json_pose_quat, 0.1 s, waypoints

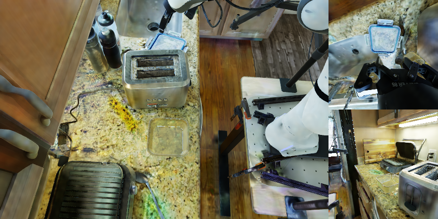R 551 -414 164, 25 -7 -96, 29 96 1, 88. Camera 494 360 850, 3 -45 -89, -100 -8 0
{"arm": {"position": [0.551, -0.414, 0.164], "rotation": [0.131, 0.147, 0.980, -0.015], "gripper": 0.088}}

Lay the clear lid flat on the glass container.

{"arm": {"position": [0.578, -0.441, 0.142], "rotation": [0.123, 0.143, 0.982, -0.007], "gripper": 0.089}}
